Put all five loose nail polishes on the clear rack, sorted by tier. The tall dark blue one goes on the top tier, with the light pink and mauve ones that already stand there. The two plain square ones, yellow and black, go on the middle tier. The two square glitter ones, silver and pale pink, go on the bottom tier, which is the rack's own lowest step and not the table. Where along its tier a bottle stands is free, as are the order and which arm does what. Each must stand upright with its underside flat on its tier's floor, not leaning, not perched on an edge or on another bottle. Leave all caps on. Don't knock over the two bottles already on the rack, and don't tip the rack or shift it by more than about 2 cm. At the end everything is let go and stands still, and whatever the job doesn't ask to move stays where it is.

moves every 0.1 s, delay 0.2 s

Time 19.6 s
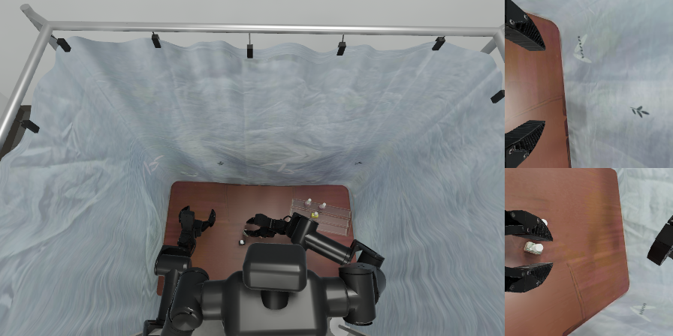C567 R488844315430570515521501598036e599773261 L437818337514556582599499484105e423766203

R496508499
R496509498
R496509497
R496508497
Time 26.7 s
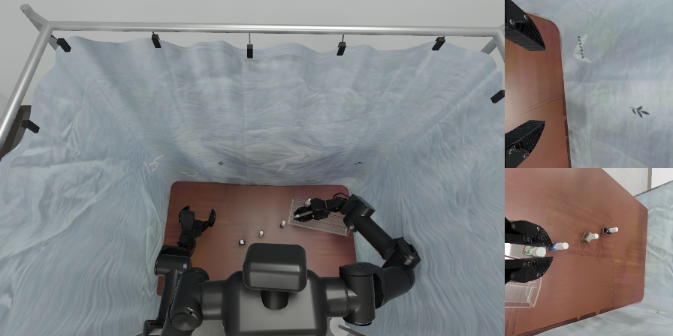C567 R550844328429570494491500600015e621755264 L437818337514556582599499484105e423766203

R501503502
R500500502
R499499502
R499499502
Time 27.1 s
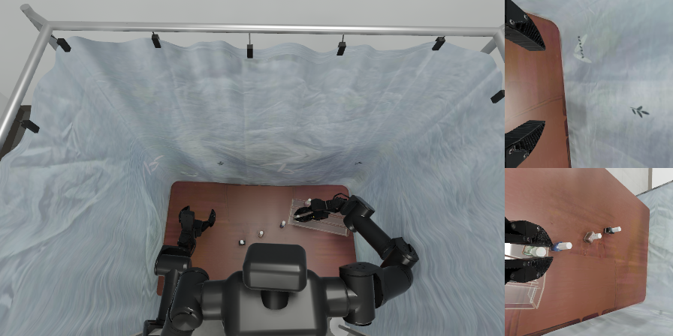C567 R550845328429570494491500600015e620755264 L437818337514556582599499484105e423766203

R499499502
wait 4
R500508499
R500515498500499499490
R500517498
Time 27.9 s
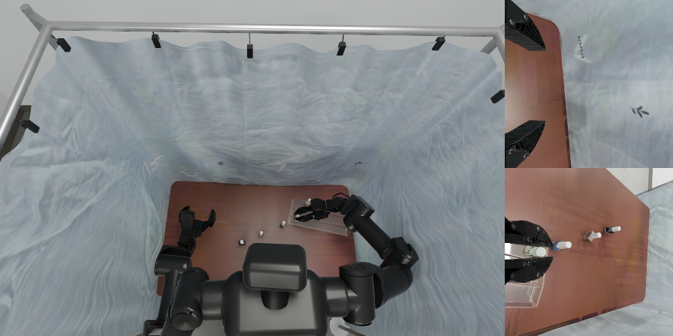C567 R550847328429570494491499600015e619756265 L437818337514556582599499484105e423766203

R500513500
R501510500
R501508499
R500508499
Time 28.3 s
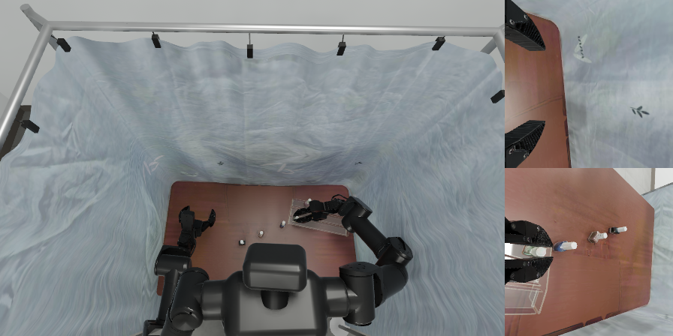C567 R550852328429571493490500600015e617759265 L437818337514556582599499484105e423766203

R500508500
R500508500
R500506500
R500503500
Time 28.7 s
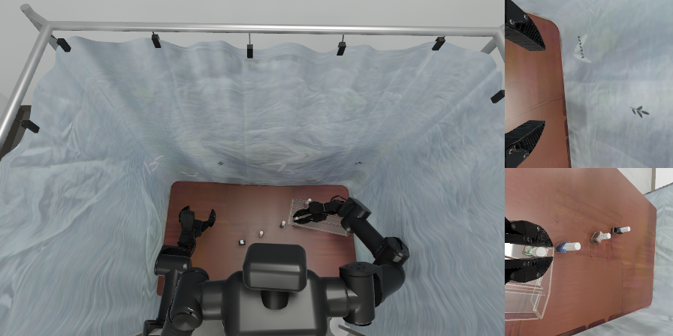C567 R550855328429571493490500600015e615760266 L437818337514556582599499484105e423766203

hold
hold
hold
R500500500500500500523
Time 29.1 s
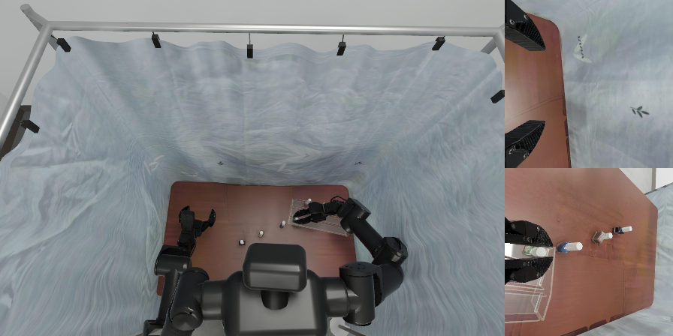C567 R550855328430571493490500600015e614760266 L437818337514556582599499484105e423766203

R500500500500500500523
R500500500500500500519
R500499500500500500508
R498492499500501500500
R496486499500502500500
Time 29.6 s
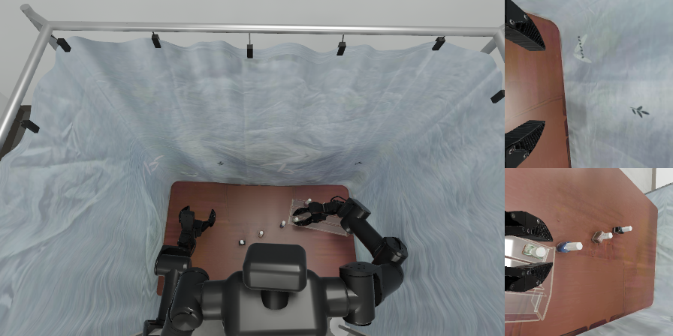C567 R550855328429571493490500600036e615760266 L437818337514556582599499484105e423766203

R486481494500503500500
R476479490500504500500
R468483485499503501500
R466489485499503501500
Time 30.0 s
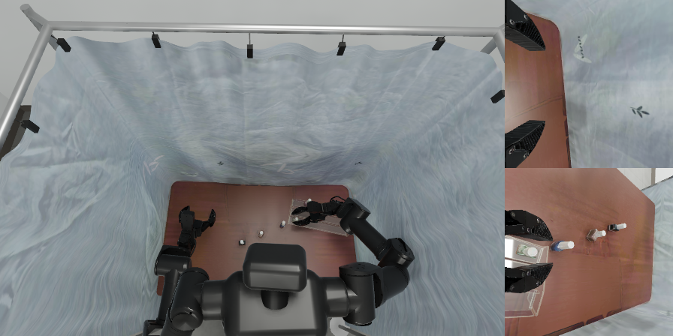C567 R545849327430571497495499600036e619758263 L437818337514556582599499484105e423766203

R468492486
R468496484500502500500
R466499484500503500500
R466500483
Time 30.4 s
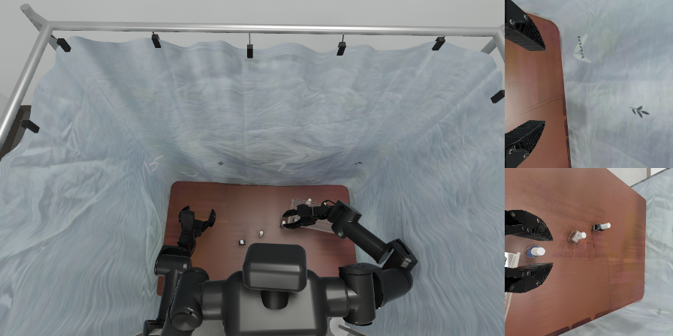C567 R532845323430571501500499600036e619758260 L437818337514556582599499484105e423766203

R467502485499502501500
R468504486
R470504484499502500500
R481503489e490510493
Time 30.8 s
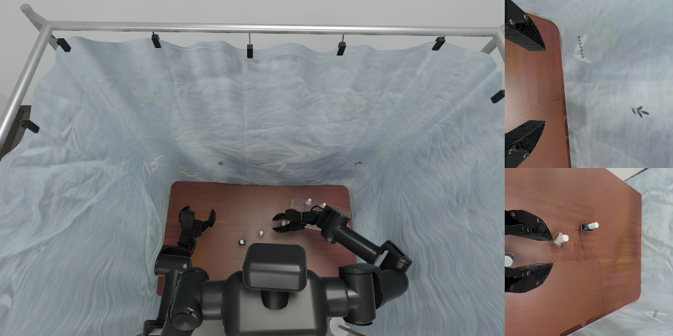C567 R519846318429571503503499600036e616762259 L437818337514556582599499484105e423766203

R485504491e491510493
R487506494499501501500
R487506494
R491507495500501500500
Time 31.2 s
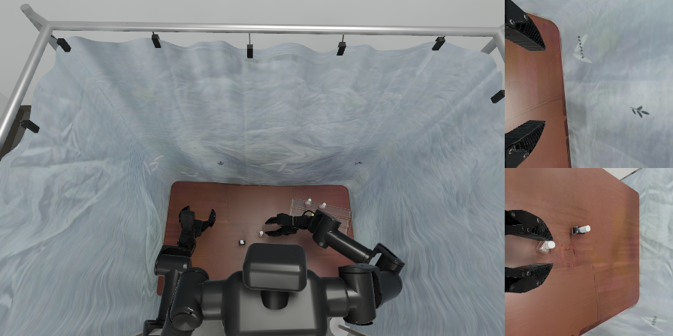C567 R510848315429570504505499600036e612766257 L437818337514556582599499484105e423766203

R492506495
R494505494499501499500
R494505495
R493504495
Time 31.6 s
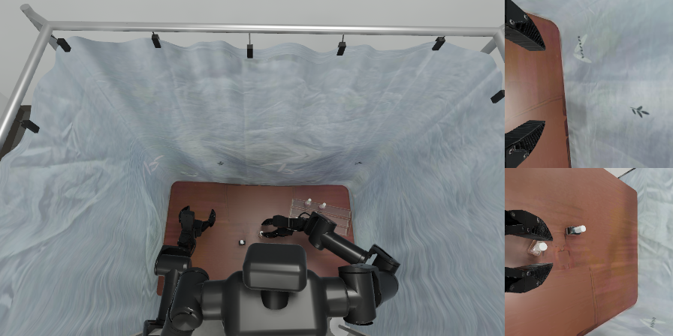C567 R508849314429571505506499600036e610768257 L437818337514556582599499484105e423766203

R493504495
R496504496
R498503497
R501502498
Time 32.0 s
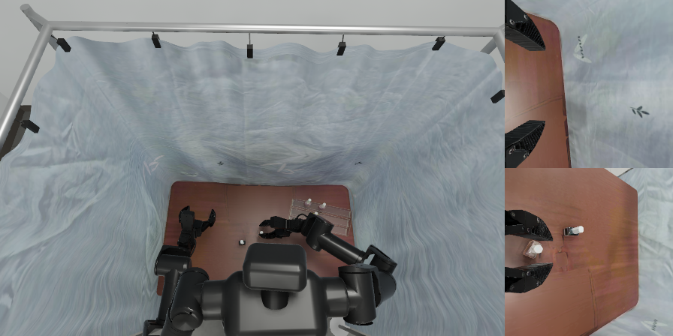C567 R505850313429571505506499600036e608769257 L437818337514556582599499484105e423766203

R501502499
R501502499
R501502499
R501501499
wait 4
R500508499
R500514499
R500515498
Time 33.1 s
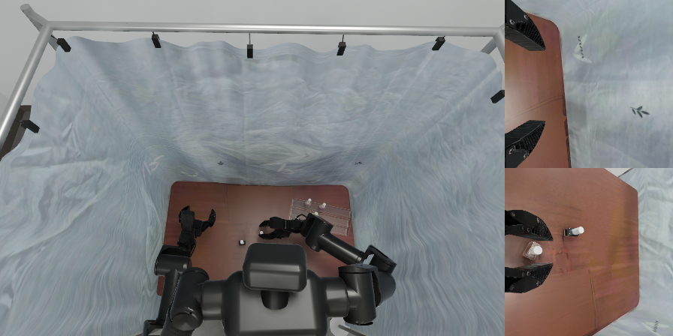C567 R505852313430571505506499600036e607769257 L437818337514556582599499484105e423766203

R500512499
R500509499
R499508499
R499507499
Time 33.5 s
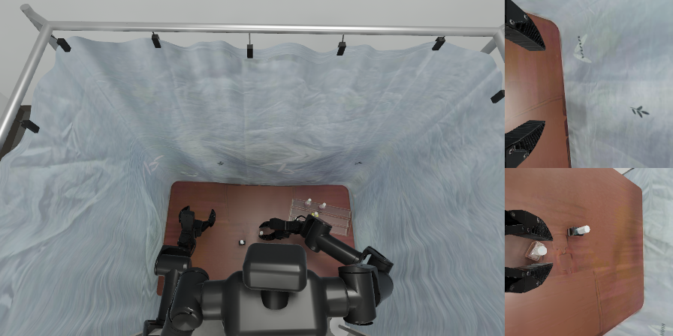C567 R506857312430571505506500600036e606770257 L437818337514556582599499484105e423766203

R499507499
R499507499
R499505500
R499502500
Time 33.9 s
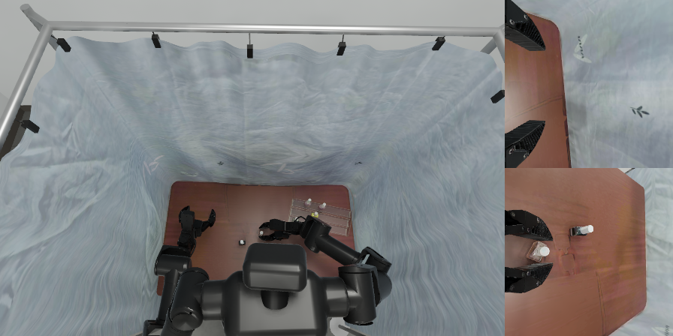C567 R505860312430571505506500600036e604771257 L437818337514556582599499484105e423766203

hold
hold
hold
R499499500500501501464
R499499501500501500464
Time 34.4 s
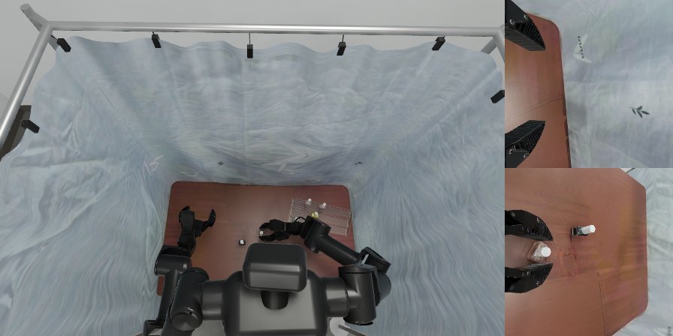C567 R505860312430571505507500600031e604771257 L437818337514556582599499484105e423766203

R500500500500500500474
R500499501500500500485
R500500501500500500485
R500500501500500500485
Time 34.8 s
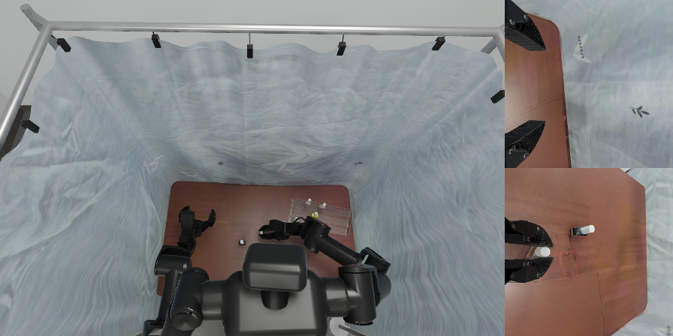C567 R505860311430571505507500600016e605771255 L437818337514556582599499484105e423766203

R502493501500505500490
R503487501500510500490
R511482500500514501490
R518479500500516501490
R528482500500516500490
R531484499500516500490
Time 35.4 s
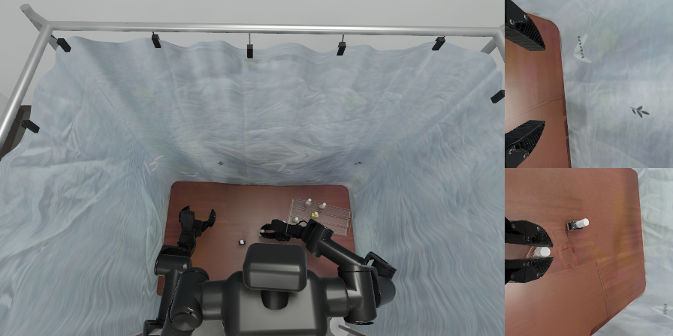C567 R510854313432571519526499597016e609769250 L437818337514556582599499484105e423766203

R525491498499511500490
R525493498499511500490
R532492502500514500490
R527495499500511500490
